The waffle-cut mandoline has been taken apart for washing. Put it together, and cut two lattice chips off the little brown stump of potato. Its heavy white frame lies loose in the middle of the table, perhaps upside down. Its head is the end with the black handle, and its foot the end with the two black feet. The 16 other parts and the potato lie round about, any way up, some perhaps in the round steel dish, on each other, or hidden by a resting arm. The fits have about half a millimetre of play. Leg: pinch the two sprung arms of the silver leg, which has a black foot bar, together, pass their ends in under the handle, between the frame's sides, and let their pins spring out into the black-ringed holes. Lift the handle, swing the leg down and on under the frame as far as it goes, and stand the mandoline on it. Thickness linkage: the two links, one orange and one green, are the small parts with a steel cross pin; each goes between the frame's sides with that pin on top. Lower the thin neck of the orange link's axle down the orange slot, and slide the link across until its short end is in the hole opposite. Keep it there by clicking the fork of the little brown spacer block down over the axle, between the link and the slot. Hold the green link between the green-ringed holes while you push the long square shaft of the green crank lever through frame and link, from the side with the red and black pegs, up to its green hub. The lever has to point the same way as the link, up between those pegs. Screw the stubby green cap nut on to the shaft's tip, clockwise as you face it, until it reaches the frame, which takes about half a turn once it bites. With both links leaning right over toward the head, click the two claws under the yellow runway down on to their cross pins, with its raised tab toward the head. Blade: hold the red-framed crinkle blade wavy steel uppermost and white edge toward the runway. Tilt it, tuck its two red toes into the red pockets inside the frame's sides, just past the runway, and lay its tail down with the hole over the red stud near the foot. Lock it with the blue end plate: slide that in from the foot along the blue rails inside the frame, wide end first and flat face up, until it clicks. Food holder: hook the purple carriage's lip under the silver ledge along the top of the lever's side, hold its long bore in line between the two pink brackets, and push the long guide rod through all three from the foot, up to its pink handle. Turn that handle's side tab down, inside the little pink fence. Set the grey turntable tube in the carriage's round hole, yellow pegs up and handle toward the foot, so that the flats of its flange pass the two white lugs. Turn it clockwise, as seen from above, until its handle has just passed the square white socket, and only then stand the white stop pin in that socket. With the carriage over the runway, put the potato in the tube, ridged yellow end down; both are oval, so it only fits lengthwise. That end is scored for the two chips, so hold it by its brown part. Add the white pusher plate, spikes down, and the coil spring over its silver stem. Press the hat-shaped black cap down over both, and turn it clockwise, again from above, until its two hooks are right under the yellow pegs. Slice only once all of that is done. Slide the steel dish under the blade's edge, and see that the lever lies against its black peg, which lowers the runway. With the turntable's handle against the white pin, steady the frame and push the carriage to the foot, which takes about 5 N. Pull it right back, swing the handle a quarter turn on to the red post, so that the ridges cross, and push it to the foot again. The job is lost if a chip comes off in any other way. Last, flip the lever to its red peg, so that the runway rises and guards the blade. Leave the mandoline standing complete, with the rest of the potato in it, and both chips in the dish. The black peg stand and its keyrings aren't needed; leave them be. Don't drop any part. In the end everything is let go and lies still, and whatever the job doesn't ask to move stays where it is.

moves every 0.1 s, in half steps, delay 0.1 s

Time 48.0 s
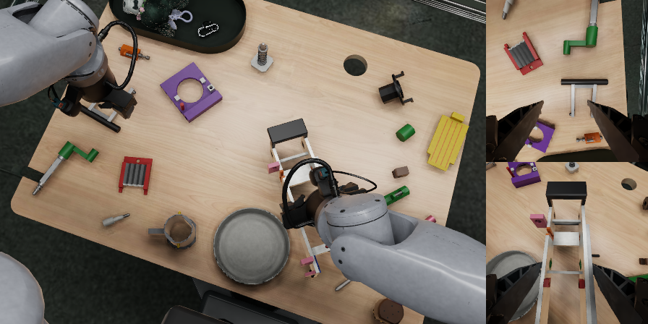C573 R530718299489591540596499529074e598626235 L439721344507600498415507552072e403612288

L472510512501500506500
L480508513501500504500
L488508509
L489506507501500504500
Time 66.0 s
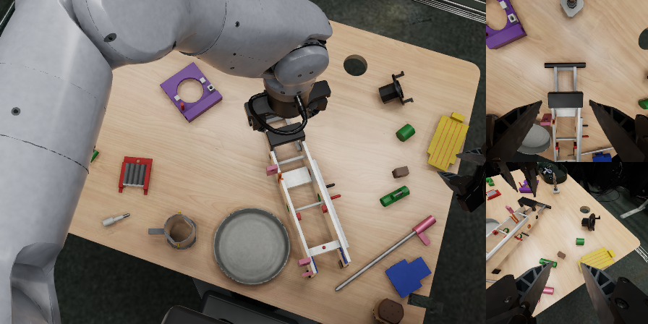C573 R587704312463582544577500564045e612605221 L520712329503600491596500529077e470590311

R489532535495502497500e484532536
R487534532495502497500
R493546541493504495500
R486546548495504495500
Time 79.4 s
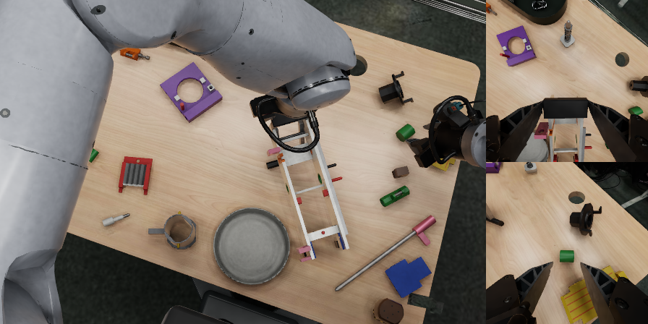C573 R583725331471587541580499560045e597620244 L520703333496599516596499529068e473579309

L500500500500500500509
hold
hold
hold
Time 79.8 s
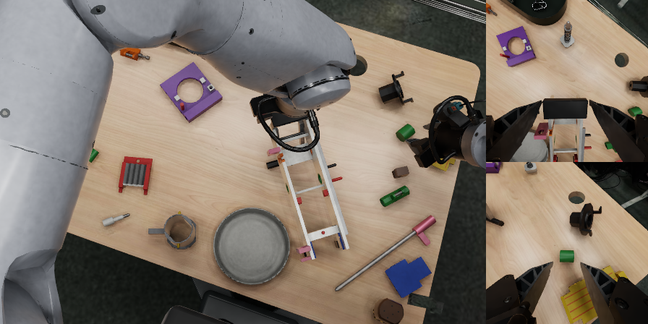C573 R583725331471587541580499560045e597621244 L520703333497599516596499529078e473578309

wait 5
R495510505 L500490498
R492522510 L499478496
R486530509 L502468498
R483532508 L501468496
R487526507 L482472510502500500461
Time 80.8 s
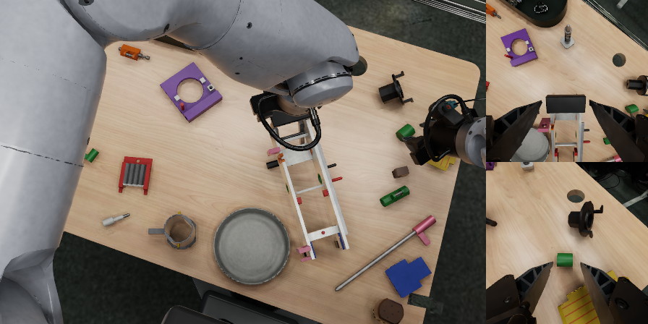C573 R582728333471586541580499560045e593623247 L520699332496599516596499529078e472575309

R489520505 L462474523502500500461
R494512501 L447494537506500501475
R495506497 L441514540508500500494
R497502497 L440522534506500501500
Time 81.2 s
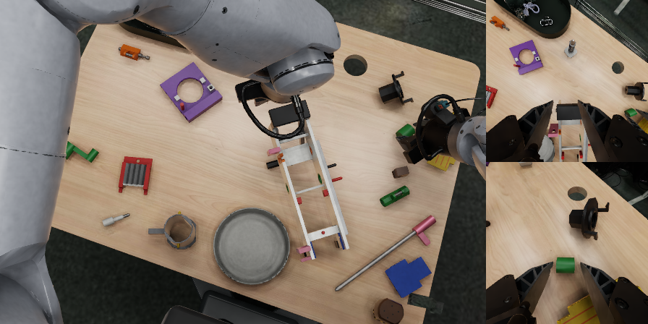C573 R580731334471586541580499560045e589625249 L513696337497598520596497528039e467572310

R499502496498500502460 L440526532505502503500
R501502496500500502460 L438528532505504503500
R500502498500500500471 L438528534507502503500e496502501
R500502498498500500474 L438526534507502503500e502500500
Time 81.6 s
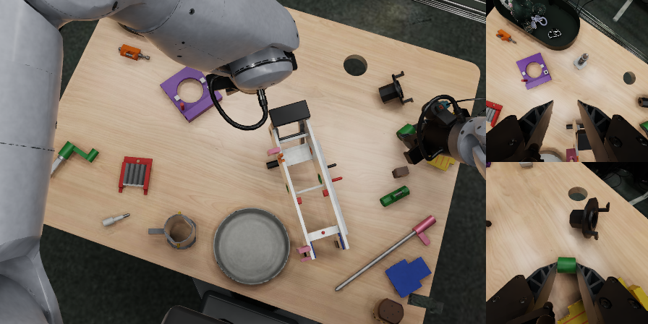C573 R580731334470586541580499560027e589625249 L502701344497597524597496526039e463573311

R500502498498500500474 L438524534507506503500
R500502498500500500474 L438524536507506503500
L433528531507506503500e504508501
R499502496 L435526531507508503500e514508499
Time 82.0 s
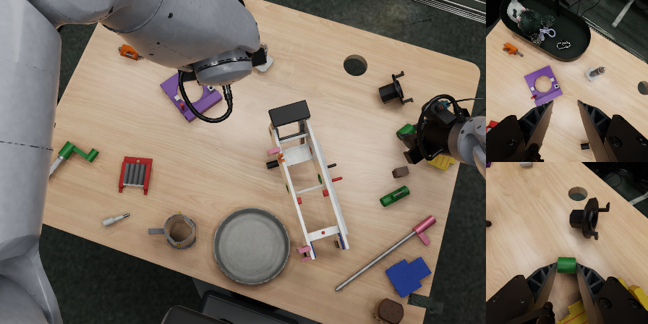C573 R580731334470586541580500560027e589625249 L490706351498596529598495521039e461574311

R499502496 L433524531505510505500
R500502498 L436522533505510503500
L431524530505510503500e508518500
L433522529505510503500e518518500
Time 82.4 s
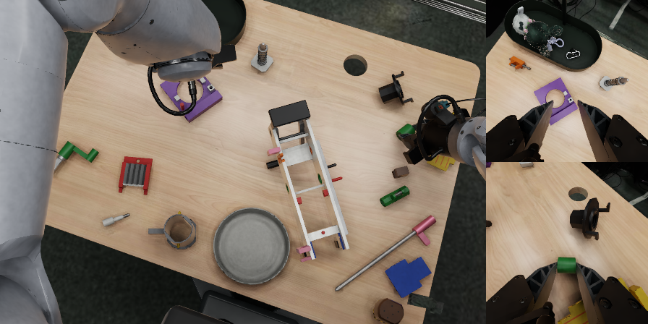C573 R580731334470586541580499560027e589625249 L478711358500594533599495514039e461577312

L433520529506516507500
L431520530505516505500
L430520526503514503500
L428516524501518504500e510530500
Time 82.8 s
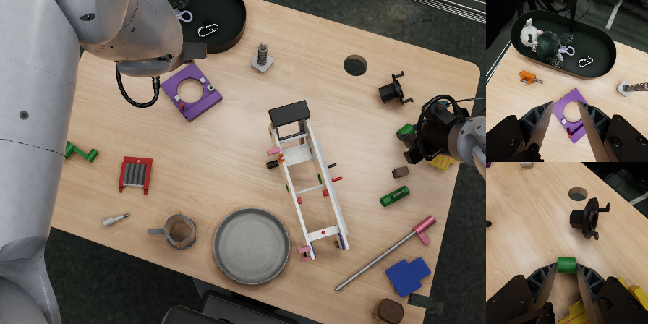C573 R580731334470586541580499560027e589625249 L466714364502593537600497502039e462581312

L428514526499520504500e518534498
L428512526499522506500
L437508520497522505500
L443506513495518505500e502532500
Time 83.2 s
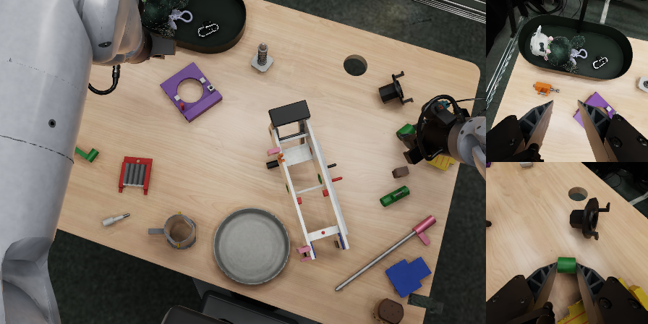C573 R580731334470586541580499560027e589625249 L452717369507594535599498485039e462588312

L456504514497516503500e512532497
L465504510497516505500
L477502505497508505500
L484508503497504503500
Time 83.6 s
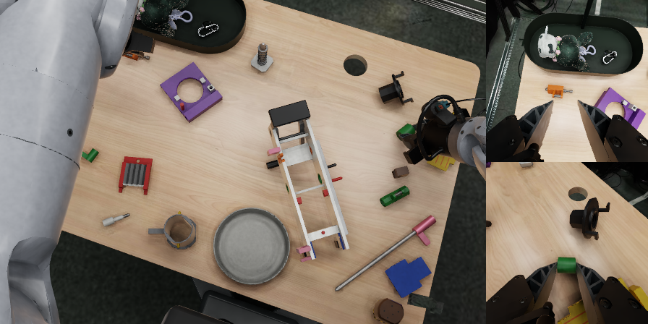C573 R580731334470586541580499560027e589625249 L446717371509594532597499476039e462593312

L489514505498506500500e517536494
L484514503498506500500e521542491
L485514499497508505500
L490510502497506505500
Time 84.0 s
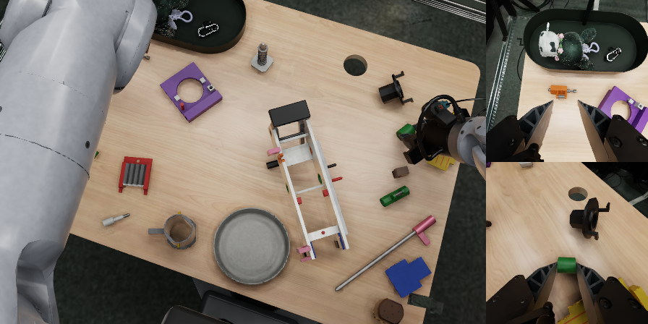C573 R580731334470586541580499560028e589625249 L443720372510595530596499472039e464598311

L493510504497506503500
L491510504e510532492
L488510503498504500500e514536489
L493510497497506505500
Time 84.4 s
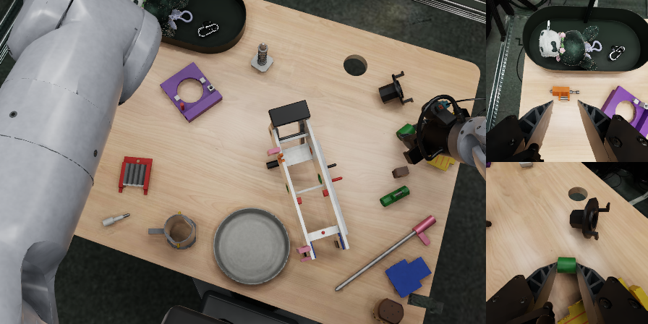C573 R580731334470586541580499560028e589625249 L443721373510595528595498470039e464602310

L496504499
hold
hold
hold
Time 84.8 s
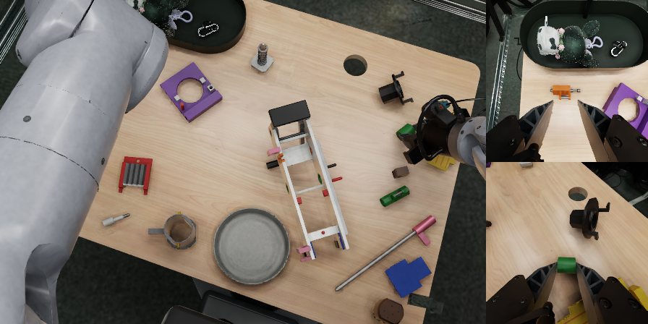C573 R580731334470586541580499560028e590625249 L442722373510596527595499468039e465605310

R500486498 L499512504498502500500
R500472498 L500526508495504503500
R499444504 L498532509
R498422509 L500530508e491548486
R499438513 L500520502e501536485
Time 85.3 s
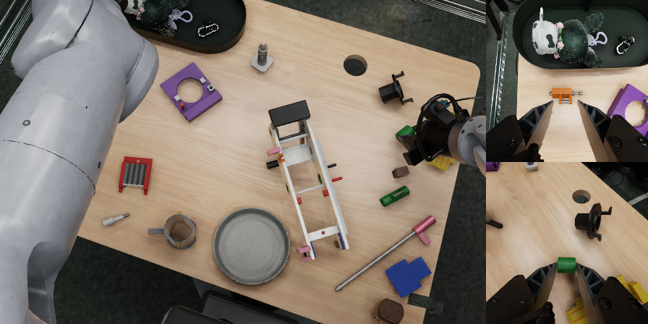C573 R578724332470587539580501560028e596621245 L443727375509596526595499468039e462610308

R494440510504504499490 L499516496
R480432504502506500490 L502510502
R473418508504506501490 L498510502
R488444509 L496506501
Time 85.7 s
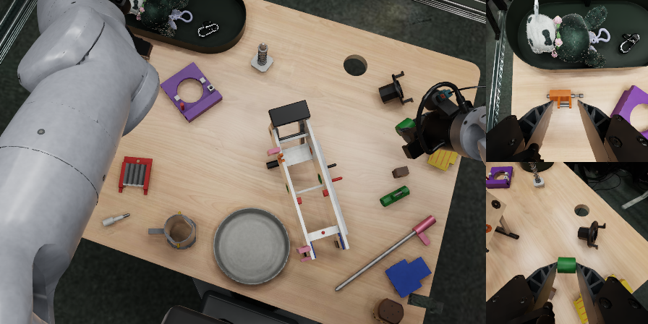C573 R575715331471587540582501558027e601616242 L443729375509596525594500466039e462615307

R481448506502504500490
R472440502502506500490
R459426507504506501490
R479450505 Le505510495
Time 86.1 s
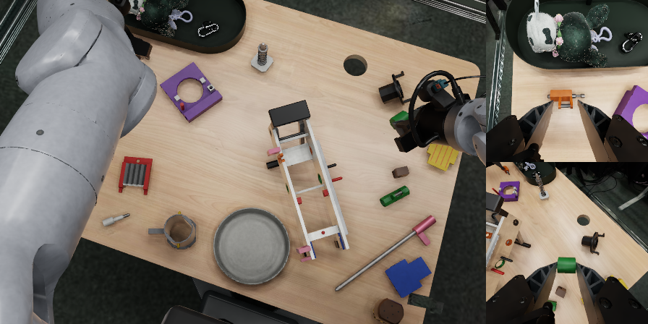C573 R569705331473587541584501554027e605612238 L443729375509596525594500466039e461615307

R470454505504504499490 L500502500500500500461e505510495
R461450500502508498490 L499502496500504502461
R442440499502508502490e504506489 L502500500500502500476
R466460502e502506491 L502500498498500500478
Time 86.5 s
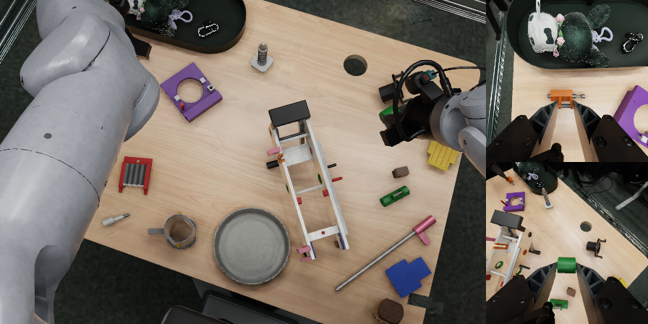C573 R561696330476588542587500550028e606611236 L442730375509596525594500467023e462616306

R461470499502504502490 L500500500500500500478
R452466494502510500490 L500500500500500500478
R431458495502508502490
R452472498
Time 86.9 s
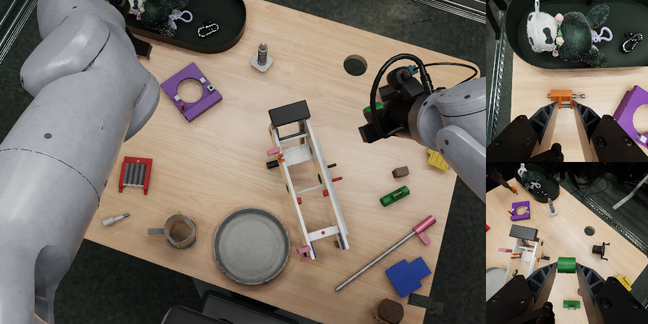C573 R553690328478588543590500545028e605614235 L443730375509596525594500467023e462616306

R451480499502506502490
R442480497502512500490e488504521
R420478491502508502490e482504531
R452480498
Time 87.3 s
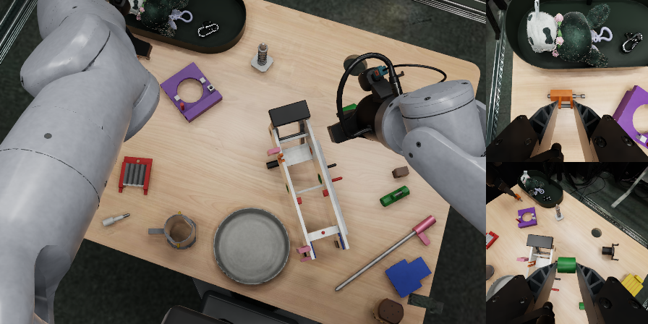C573 R542687326481588544592501538028e603617238 L443730375509596525594500467023e462616306

R451490499502504500490
R442498497502510500490
R418498492503510503490e467522534
R448496495502506502490e479504527
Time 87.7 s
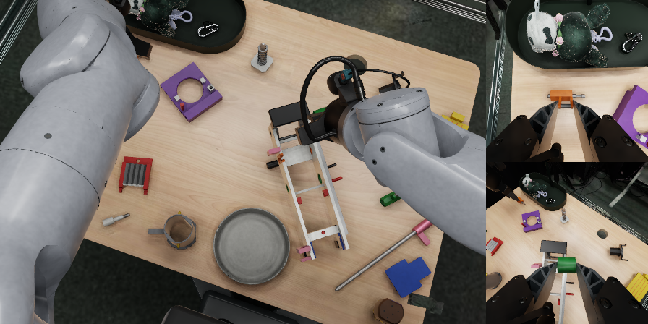C573 R531687325485587546595500532028e598620242 L443730375509596525594500467023e462616306

R452506494502504500490
R444512498502508500490
R426524488500508502490
R452514494
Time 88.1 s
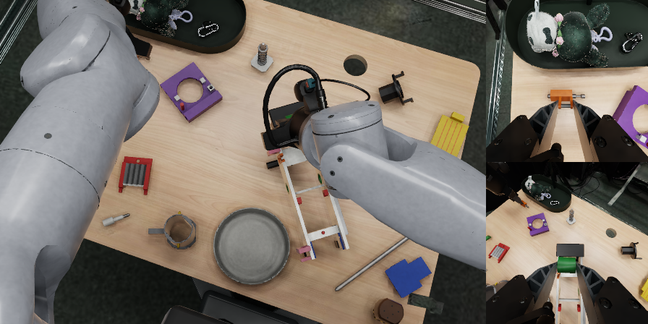C573 R520689323487587548596500527028e592624247 L443730375509596525594500467023e462616306

R456520494500504500490
R454530498502510500490
R438542489500508500490
R459526493
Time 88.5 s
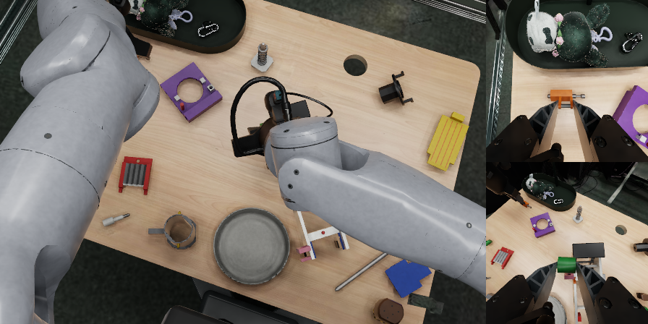C573 R510695322490587549598500521028e584630250 L443730375509596525594500467023e462616306

R464528496500504502490
R463542500502508500490
R453556490500508500490
R466532495e464526496
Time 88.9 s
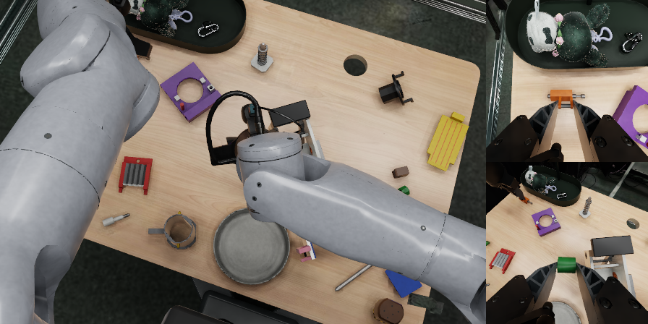C573 R501705320492587549599500516028e575636251 L443730375509596525594500467023e462616306

R472536496500504500490
R473548500502506500490
R468554495500504500490
R477538497
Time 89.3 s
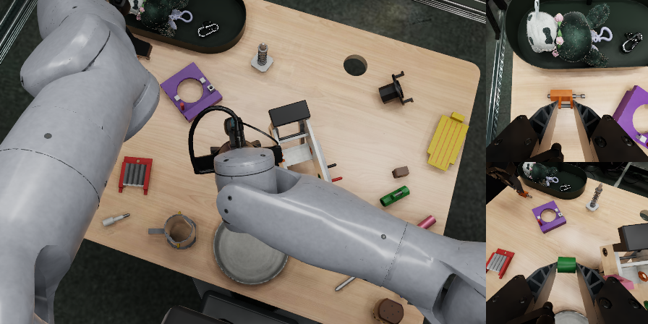C573 R496713319493587550599500514028e568640251 L443730375509596525594500467023e462616306

R486530501
R493530504
R494528501502502500490
R497520503
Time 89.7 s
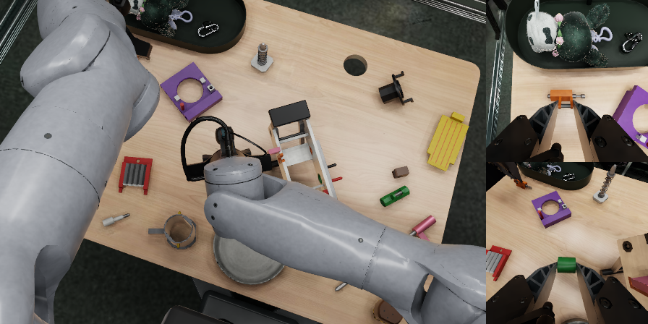C573 R493720319494587550599500513028e564642250 L443730375509596525594500467023e462616306

R497516503
R499512504
R499510504
R499508504
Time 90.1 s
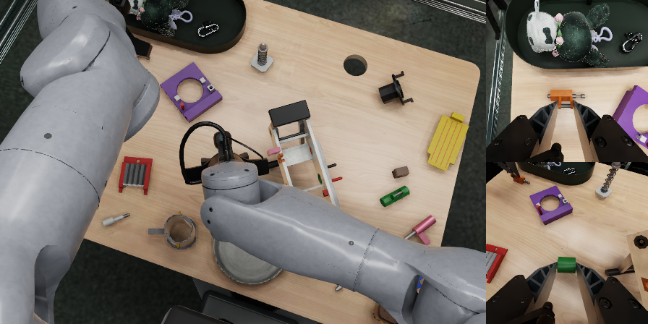C573 R492724318494586550599500512028e561643250 L443730375509596525594500467023e462616306

R499506504
R499506504
R499506504
R501502506
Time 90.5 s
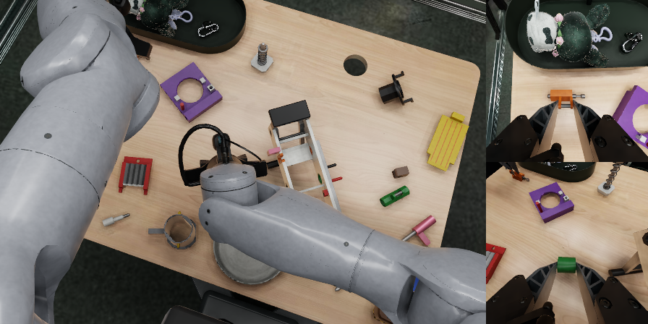C573 R491726318494586550599500512028e560644250 L443730375509596525594500467023e462616306

R501498506
R503498505
R503498505
R503498505
R503496505
R503496505
R503496505
R503496505
R503496505
R501496506
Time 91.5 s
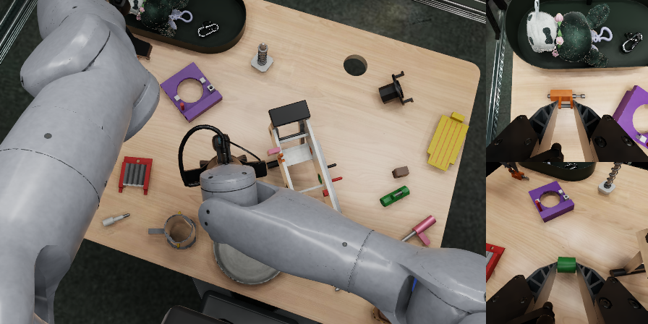C573 R491727318494586550599500512028e560644250 L443730375509596525594500467023e462616306

R501498504
hold
hold
R500508502
R500514502
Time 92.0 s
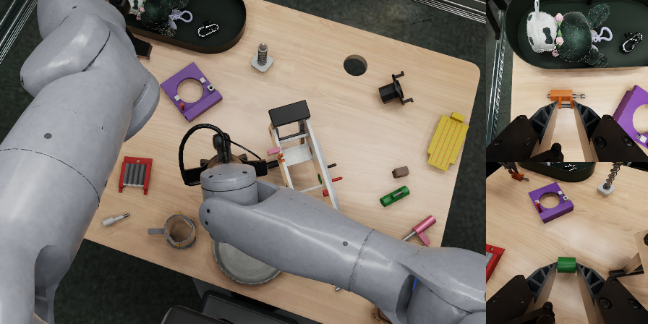C573 R492727319494586550599500512028e560644250 L443730375509596525594500467023e462616306

R500516498498502500490
R497514497
R497512497
R497508497
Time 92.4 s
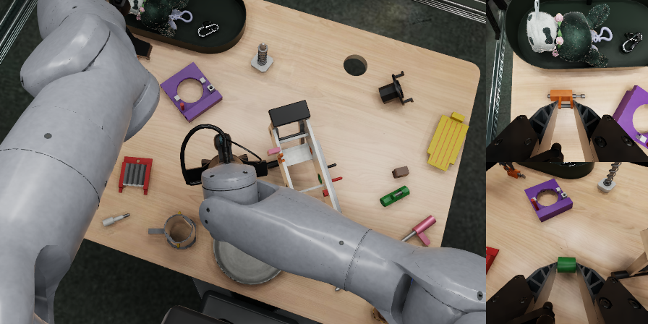C573 R492729319494586550599500511028e559644250 L443730375509596525594500467023e462616306

R497508497
R497510497
R497510497
R497510497
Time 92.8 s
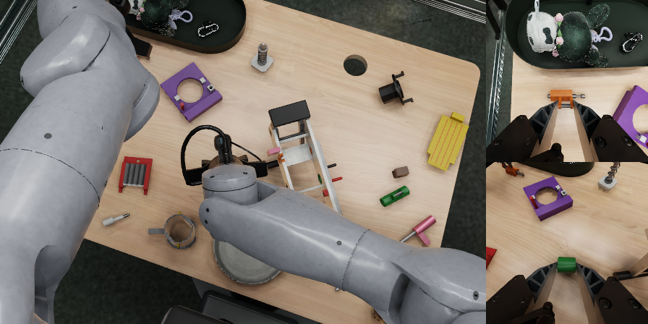C573 R492730319494586550599500511028e558644250 L443730375509596525594500467023e462616306

R497506497
R499504496
R499502496500500500514
R499502496500500500512
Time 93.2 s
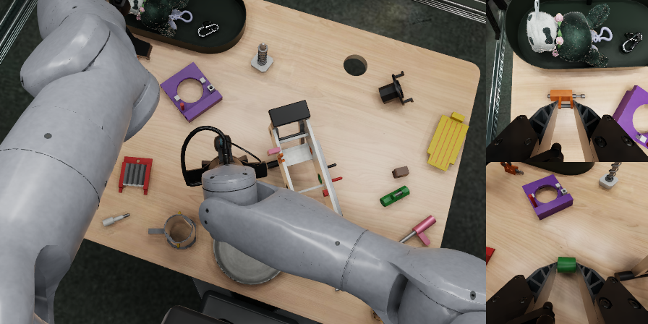C573 R492731320494586550599500511028e558644250 L443730375509596525594500467023e462616306

R499502496500500500509
hold
R499502496
R499502496
R499502496
hold
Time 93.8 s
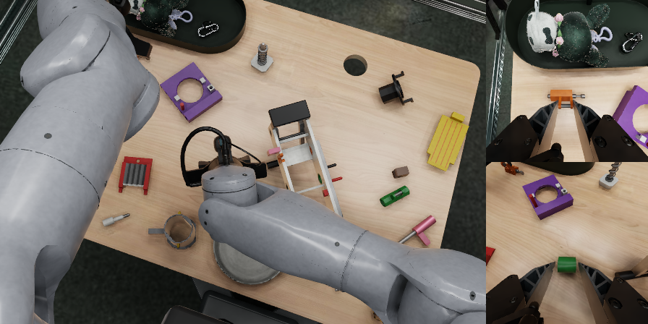C573 R492731319494586550599500511038e558644250 L443730375509596525594500467023e462616306

hold
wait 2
R501490494 L500486500
R501480487 L500470500
R501476485 L506444501
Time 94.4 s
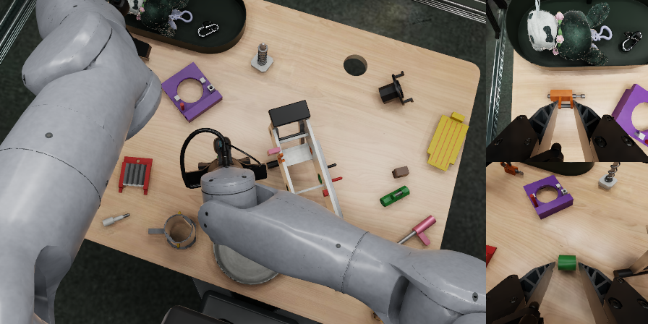C573 R492730318495586550599500511038e558644249 L442728374509597524594500467023e463615306

R504476489 L512430497
R503484495 L511448502
R506462492500500500494 L530444487
R513436487500500500494 L548428467
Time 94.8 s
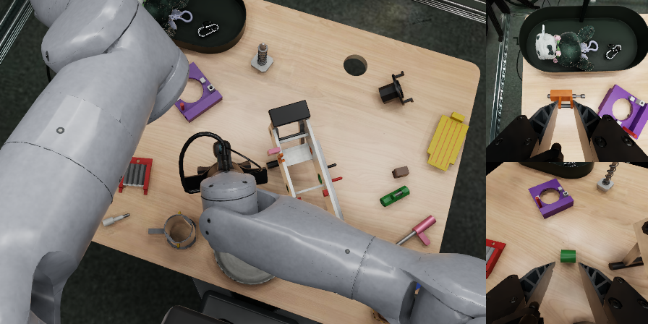C573 R492726315495587550599500511037e562644248 L444718373509597525594500467023e472605308

R523426491 L553434472502496491490
R534430495 L540458479501488485490e535464490
R538432498 L532474477498484482490e518472496
R523458501e524496488 L520484487498492490490
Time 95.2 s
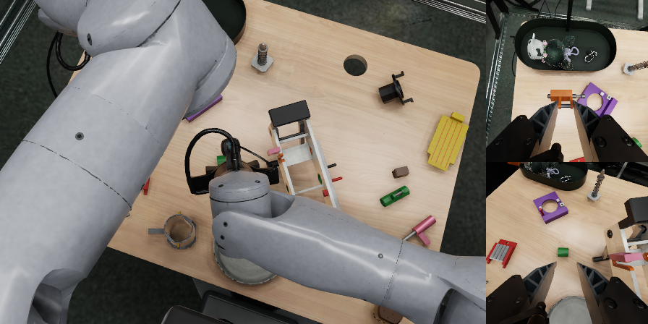C573 R497711311494587550599500512033e571642247 L454707366515596525596492473023e482595306

R531464503500506500500e523498485 L515486495499490488490
R544458496497510503500 L521488491498486484490
R551448501497510505500 L518488488498484482490
R560450503495520505500 L520486487499480476490
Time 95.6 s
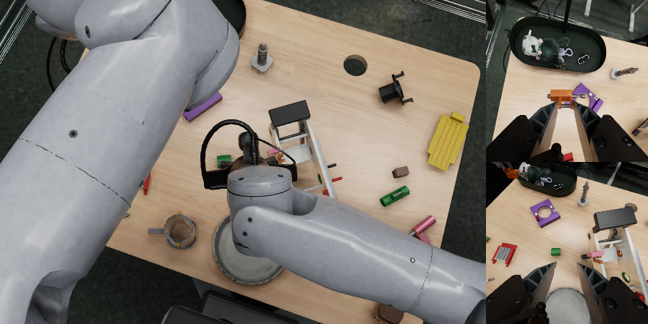C573 R503704311495587548600501508033e576640244 L457705365521594525597483480023e482592306

R565454506491530506500 L522486487498476474490
R543472507495522505500 L512490491498484484490
R538480506495522505500 L514490491498486482490
R547480500489530507500 L520488489498478474490
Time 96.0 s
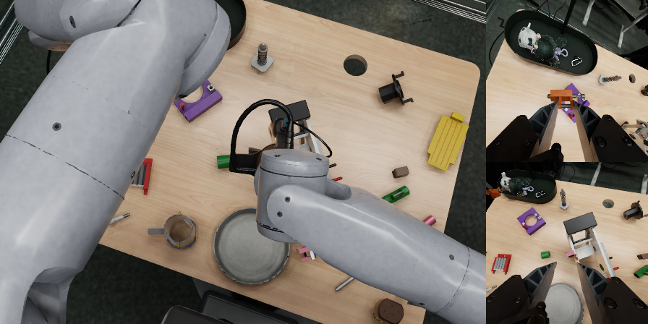C573 R514697311500590544599505491033e582639242 L461703362532591527595469493023e480589307

R553476507490534508500 L518490488496474472490
R550480505490534508500 L520490487496474472490
R550486505490534508500e522480505 L520488489498474472490
R548488506492534508500e525474511 L520490487498474472490
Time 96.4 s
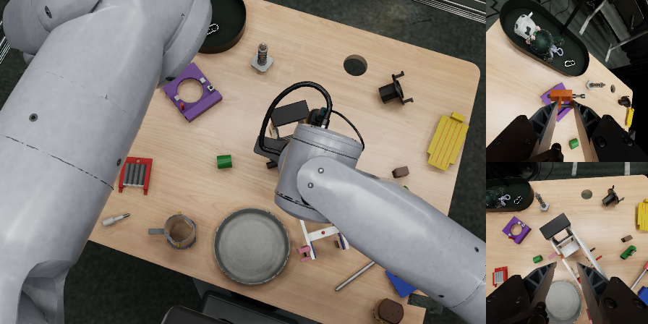C573 R524693310504594534593510463033e584637240 L465700359545583533585449512023e475587309

R556490512491534504500 L518490488498472472490
R553492509489536507500 L518490488498472472490
R553494509492536508500 L518492488498472474490
R551498507492534508500e525470509 L518492488496472474490
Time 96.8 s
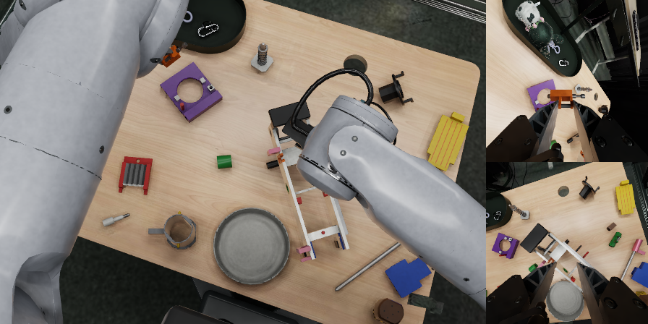C573 R533692311507596527582510443033e587634241 L468699357553575540572435527023e471586310

R550504505489536507500e528464514 L520492487496474472490e469492507
R558498514491534504500 L518490490498474474490e467494507
R556502510489534507500 L516490490498470474490
R556506510489536507500 L518492490498470474490
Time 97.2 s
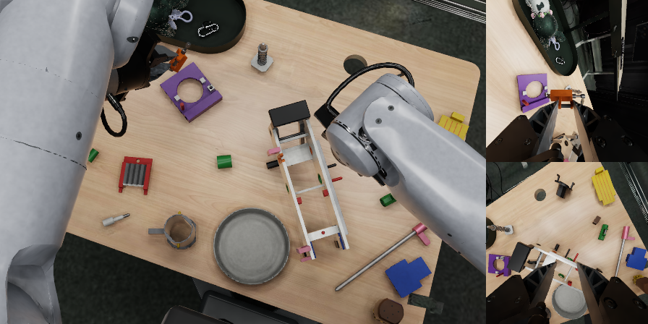C573 R543693311506598517564509424033e591630242 L472697355557565550552424540023e466585312

R555512508489536507500e522472505 L518492488496472474490
R554516504490536508500e524466505 L517494486496472474490
R568518511491534504500 L517496486497472476490
R568526509491534506500 L517498484495472477490
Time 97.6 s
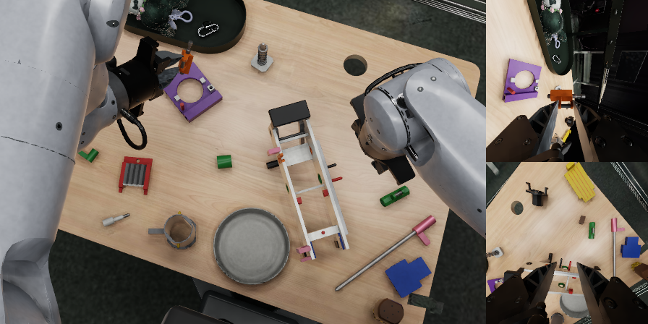C573 R553696312504600507543504410033e594626242 L475695353557556561528418550023e462586312

R561536509493528506500 L516496488495474479490e468504503
R561544505493522504500e510486500 L514496489496478480490e466502504
R554544502495518503500e509484504 L509496494497478484490
R555546506498510498500 L508496492497480484490
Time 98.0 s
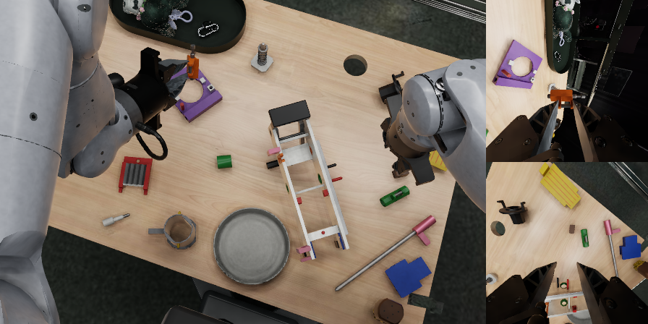C573 R566705313500600500524500403033e595626241 L478695351552549570504417556023e457587313

R544554505 L512496489497480484490
R537562502 L510498492497480484490
R520540500 L509500494498488490490e471506500
R510544498 L506500492498486490490e465506500
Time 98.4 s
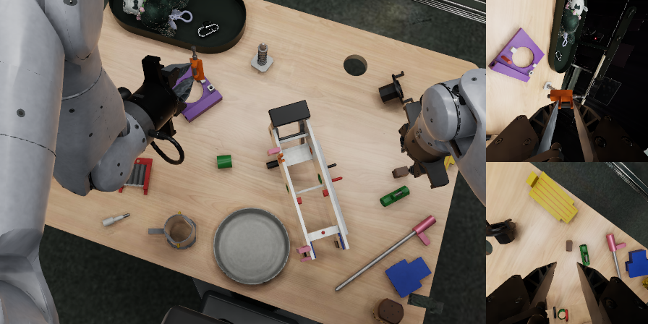C573 R574714313501600500522499403033e594626242 L480694349548546575491418557023e454589313

R507560505 L508496492497480486490
R509564496 L512498491495480485490
R502534498 L514496491494476483490
R498508500 L514496489494472481490
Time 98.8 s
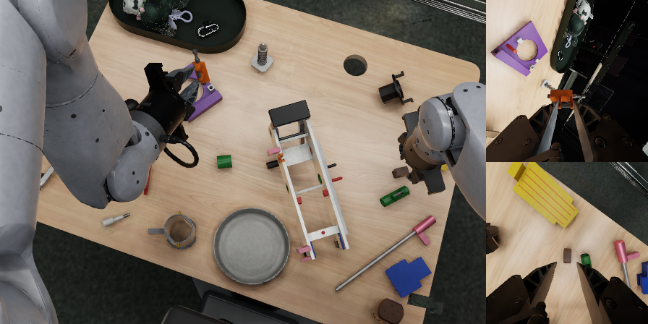C573 R576724313501600499522499403033e591629243 L482693348542544580475421556023e450590313

R497500505 L519498483493470479490e467524497
R499500504 L517496484493470479490e464526496
R499500504 L515496486491468477490
L517496486491468479490
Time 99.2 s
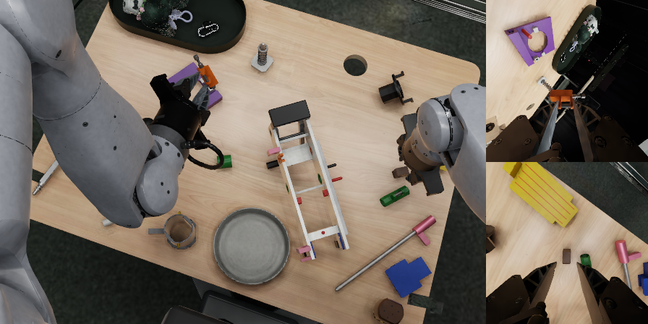C573 R576725313501600499522499403033e591629243 L485692345530542585453429552023e445595312

R499498504 L519496485489470480490
L521498483489470480490e487524495
L518496488490472482490e487524495
L513500487491476486490
